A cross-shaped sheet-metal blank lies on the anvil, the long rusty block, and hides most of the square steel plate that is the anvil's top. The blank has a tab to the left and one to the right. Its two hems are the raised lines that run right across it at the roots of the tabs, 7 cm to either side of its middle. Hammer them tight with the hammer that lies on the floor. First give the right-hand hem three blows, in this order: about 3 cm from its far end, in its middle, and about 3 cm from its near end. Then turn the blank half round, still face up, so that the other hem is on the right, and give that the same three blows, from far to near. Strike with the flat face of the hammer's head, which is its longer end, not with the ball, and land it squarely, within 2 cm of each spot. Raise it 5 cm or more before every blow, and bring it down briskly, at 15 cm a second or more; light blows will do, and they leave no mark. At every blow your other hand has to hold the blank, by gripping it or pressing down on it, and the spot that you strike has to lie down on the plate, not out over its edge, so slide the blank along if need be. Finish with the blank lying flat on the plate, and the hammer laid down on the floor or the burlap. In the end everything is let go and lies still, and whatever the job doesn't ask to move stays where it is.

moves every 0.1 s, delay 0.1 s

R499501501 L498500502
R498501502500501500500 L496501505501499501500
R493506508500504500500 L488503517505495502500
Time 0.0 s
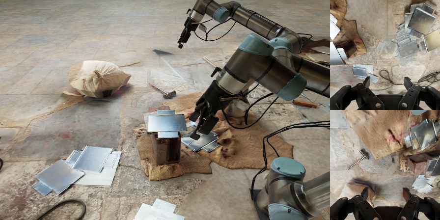C533 R523628621453588498499497400087 L525624408450587502497501400088

R487511514500507500500 L480505529509491504500
R480522524500512500500 L473510548515484507500
R474531533500516500500 L469514564520479509500
R470540540501519499474 L470518577524475511460
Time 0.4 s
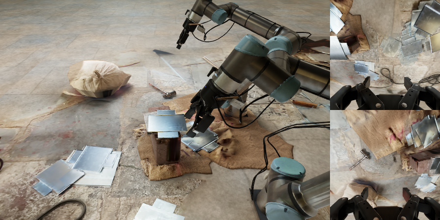C533 R519631625453588501492497400087 L520626416446584504506509401088

R468547545501522499474 L473521586527472512460
R469554548501523499474 L481524589529470513460
R469558550501524500490 L487525590530469514490
R471562550501524500483 L496527589531468514460
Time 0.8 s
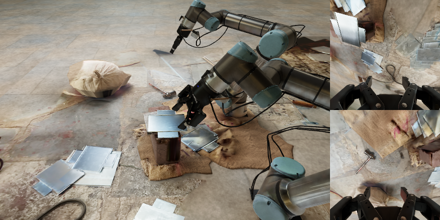C533 R512643636454588510474498403063 L513631437436577508527532409065

R472564550500524500500 L502528588531468515462
R475568550500524500500 L511529586532468515477
R476570550500525499500 L517530584532468515479
R479573550501525499500 L526532582532468516483
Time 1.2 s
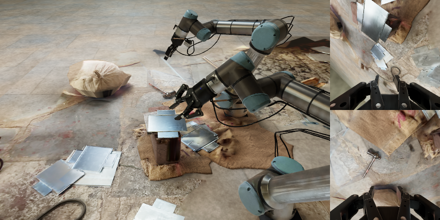C533 R505659649458588520455498411061 L513638457426566507544557430034

R480576550501525499500 L533533580532468516493
R482579550501525500500 L539534576530469515500
R487561538501519500500 L537528564525475513500
R489563537501518500500 L542529564525475514500
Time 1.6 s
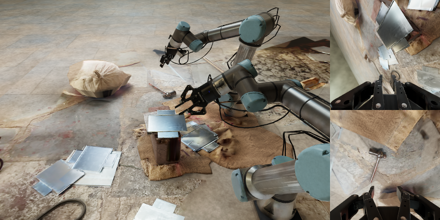C533 R500677661463588528438499422061 L520645473418558501551574456027

R493545526500513500500 L537523552521480512500
R493552529500514500500 L543525552522479512500
R495539521500511500500 L537519541518483510500
R495548527500513500500 L545523544520481511500
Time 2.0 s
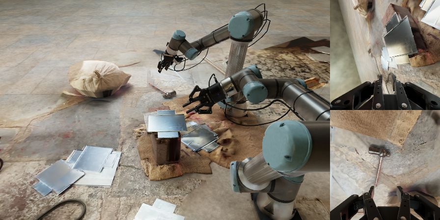C533 R498688668467588533429499430061 L528652486414550496550584478027

R496549527500513499500 L548523541519481510500
R497552528500513499500 L552524539518482510500
R498543522500511499500 L544520529514485507500
R499533516500508500500 L534514520510489506500
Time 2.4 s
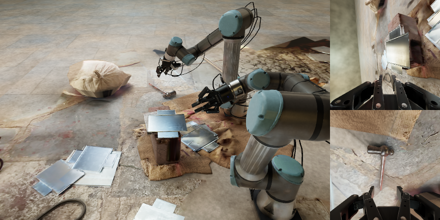C533 R497698673470589536423500437061 L538657494411545490546589496027

R500521510500505500500 L521508512506494504500
R500512506 L512504506504497502500
R501506503 L506502503
R501503501 L503501502
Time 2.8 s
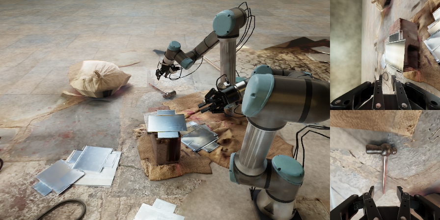C533 R496704676472589537420500441061 L544659498410542487542591505027

L502501501
hold
hold
hold
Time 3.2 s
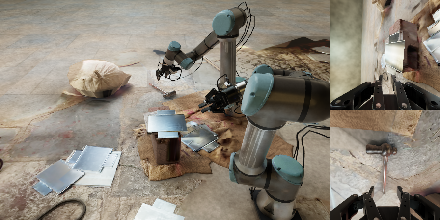C533 R497705676472589537419500441061 L545660498410542487542591506027

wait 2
R500503500498500499500
R500507500496500497500 L499500500
R500520499490500492500 L498503499499500502500
R500531499484500488500 L498505499499500503500
R500542498478500484500 L496510498499500505500
